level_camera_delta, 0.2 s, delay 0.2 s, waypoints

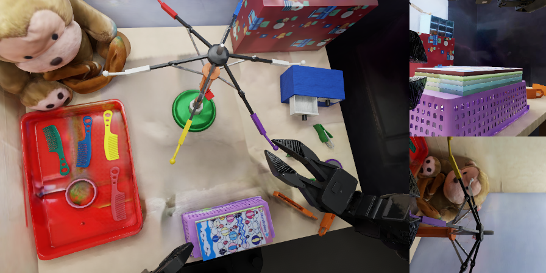R 212 424 61, -80 9 60, 60 0 80, 23. L 67 634 -174, 77 4 63, -2 100 -3, 14. Camera 731, 17 97 18, 99 -17 0

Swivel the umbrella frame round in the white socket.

R500502498500500500501 L503502496500500502498
